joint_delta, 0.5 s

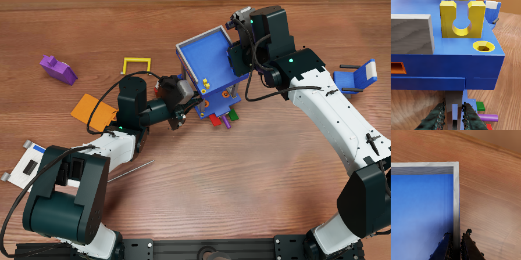R joints 22 100 84 -28 -3 -3, 456 -63 215, 63 31 -71, 43 -90 -1, 5. L joints -13 100 39 37 49 18, 365 30 145, 41 -87 -27, -91 -42 0, 12. Camera 18 46 899, 33 -1 -95, -3 -100 0

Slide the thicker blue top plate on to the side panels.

R500499497507501498496 L501500500500504500521
